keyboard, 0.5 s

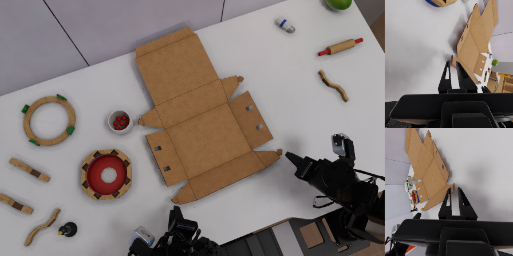R 240 781 136, -49 64 59, 74 66 -12, 15. L -41 781 5, -12 65 75, 40 -66 64, 14. Camera 843, 0 97 26, 100 0 0

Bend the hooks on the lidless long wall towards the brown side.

R> a10 f13 w9 q1 l2 x1 L> a2 f12 w15 k1 j1 x1
